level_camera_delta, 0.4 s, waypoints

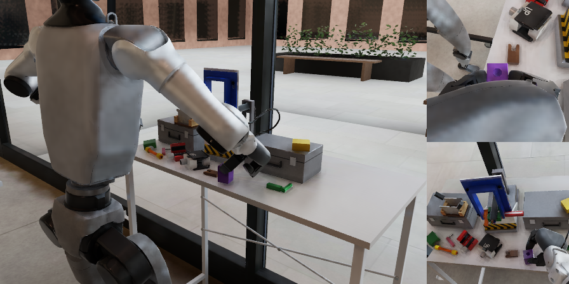R 37 339 863, -63 71 33, 48 1 88, 29, tips -25 68 129, -26 106 126, -56 47 56. L -250 301 1069, 26 71 65, 97 -21 -15, 27, tips 11 60 125, 9 93 130, 44 34 51. Camera 381, 0 30 95, 100 0 0

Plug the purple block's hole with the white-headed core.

R505498500501501499471t500500500 L566527470502562532505t500500500i500500500
